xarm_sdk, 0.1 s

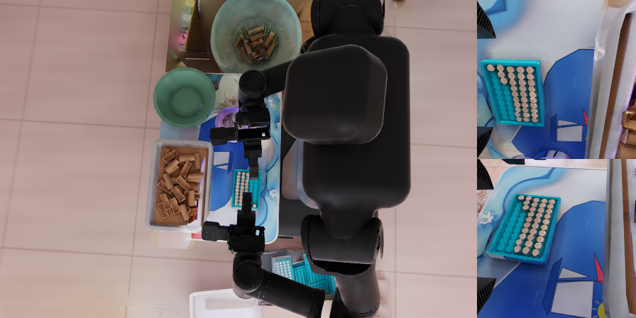R 173 27 75, -5 51 -86, 13 -85 -51, 94. L 186 148 71, 1 -49 -87, 0 -87 49, 94. Camera 208 222 1397, 1 -17 -99, -100 -6 0
right.set_servo_cartesian([173.5, 27.2, 75.0, -149.4, -1.2, 7.9])
right.set_gripper_position(850)
left.set_servo_cartesian([185.8, 148.4, 70.5, 150.4, -0.7, 0.2])
left.set_gripper_position(850)

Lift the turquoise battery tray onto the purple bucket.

right.set_servo_cartesian([172.2, 27.4, 67.7, -150.4, -0.2, 8.0])
left.set_servo_cartesian([185.5, 148.5, 68.4, 150.2, -0.3, 0.1])
